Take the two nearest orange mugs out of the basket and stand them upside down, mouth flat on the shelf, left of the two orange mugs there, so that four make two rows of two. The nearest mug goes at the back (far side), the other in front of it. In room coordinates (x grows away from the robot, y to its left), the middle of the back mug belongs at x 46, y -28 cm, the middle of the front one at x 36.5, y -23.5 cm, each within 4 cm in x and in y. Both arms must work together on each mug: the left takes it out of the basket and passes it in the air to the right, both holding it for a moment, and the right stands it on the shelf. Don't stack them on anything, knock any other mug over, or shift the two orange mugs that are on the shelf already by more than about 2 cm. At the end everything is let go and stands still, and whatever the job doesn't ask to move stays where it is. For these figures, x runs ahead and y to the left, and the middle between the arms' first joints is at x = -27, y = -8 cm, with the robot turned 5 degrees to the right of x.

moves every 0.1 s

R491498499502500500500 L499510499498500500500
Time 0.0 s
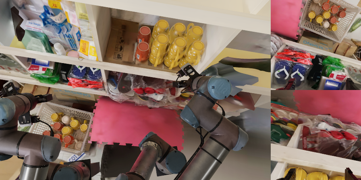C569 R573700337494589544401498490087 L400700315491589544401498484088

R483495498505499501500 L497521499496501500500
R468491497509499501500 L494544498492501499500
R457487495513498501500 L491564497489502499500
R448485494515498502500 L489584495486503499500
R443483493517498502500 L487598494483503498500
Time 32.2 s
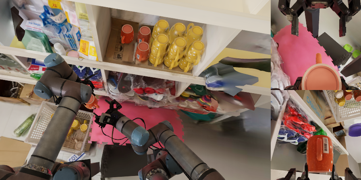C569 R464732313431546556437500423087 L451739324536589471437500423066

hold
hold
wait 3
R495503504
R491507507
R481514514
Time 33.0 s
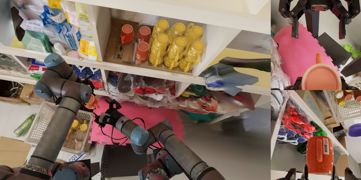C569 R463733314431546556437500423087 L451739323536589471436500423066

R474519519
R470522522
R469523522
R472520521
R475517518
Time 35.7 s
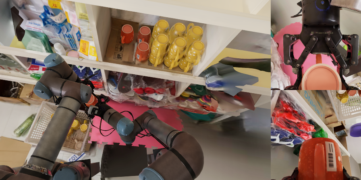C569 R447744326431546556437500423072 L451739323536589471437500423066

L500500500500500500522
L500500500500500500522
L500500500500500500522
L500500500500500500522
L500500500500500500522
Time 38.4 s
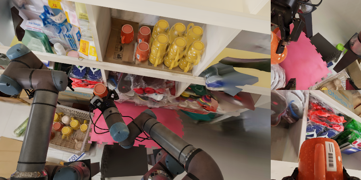C569 R467725336466548581408499461072 L427717319536588471437500423087

R563434527500545499490 L497498499
R564434528500545499490 L499499499
R561437537500542499490
R559442547500540499490
R550453561500532500490
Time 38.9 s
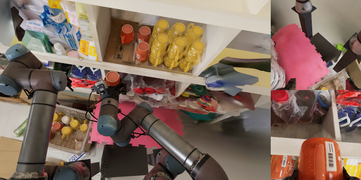C569 R485706346505549587400500505072 L426716319536589471437500423087

R543465573500526500490
R533479581500517500490
R525490586500511500490
R519497588500506500490
R515502590500503500490
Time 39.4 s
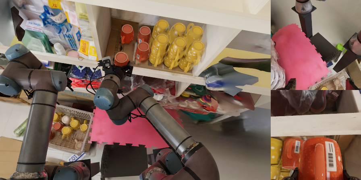C569 R495700370521549585403500524072 L426716319536589471437500423087

R512509586
R511515583
R508525567
R506534553
R504538535
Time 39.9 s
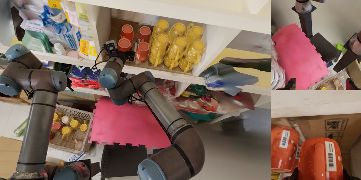C569 R498706392521549584403500524072 L426716319536589471437500423087

R502539522
R501533512
R501528506
R501522503
R500518501
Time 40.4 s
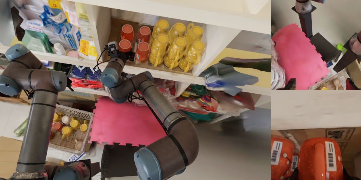C569 R499715396521549585403500524072 L426716319536589471437500423087

R500513501
R500509500
R500505500
R500503500
R500503500
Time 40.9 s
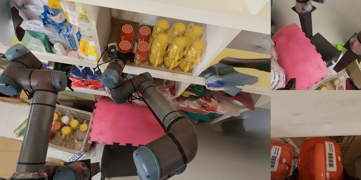C569 R499717396521549585403500524072 L426716319536589471437500423087

R500502500
R500502500
R500502500
R500502500500500500515
R500502500500500500515
R500502500499500500515
R500502500499500500515
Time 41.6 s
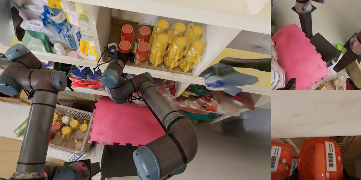C569 R499717396521549585403500524078 L426717319536589471437500423087

R500502500499500500515
hold
hold
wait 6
R499495494
R498490489
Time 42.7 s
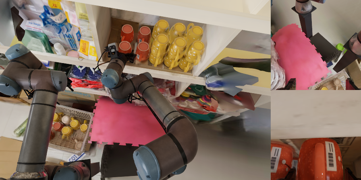C569 R499717396521549584403500525087 L426716319536589471437500423087

R496480476
R494473465
R493467455
R492462448
R491466438
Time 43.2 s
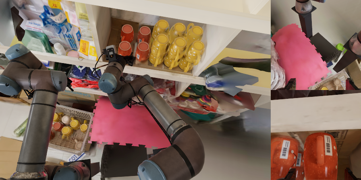C569 R497708386521549585403500525087 L426716319536589471437500423087

R490470429
R490478426
R490485425
R492491437
R494495448
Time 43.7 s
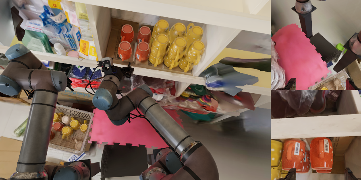C569 R494701365521549585403500525087 L426716319536589471437500423087

R496498465
R498500478
R499501488
R499501494
R499502497
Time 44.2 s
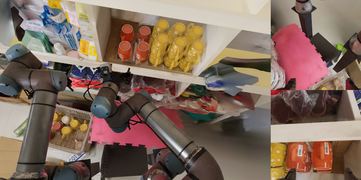C569 R493700358521549585403500525087 L426716319536589471437500423087

R499502498
R500502499
hold
hold
hold
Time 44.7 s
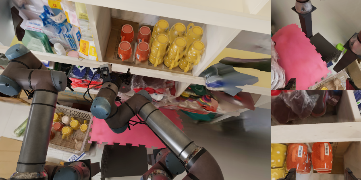C569 R493701358521549584403500524087 L426716319536589471437500423087

hold
hold
hold
hold
hold
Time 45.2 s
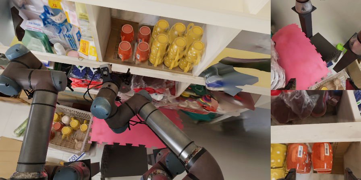C569 R493701358521549584403500524087 L426716319536589471437500423087

hold
hold
hold
hold
hold
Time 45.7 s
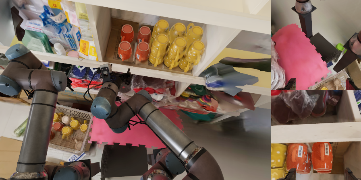C569 R493701358521549584403500524087 L426716319536589471437500423087

done
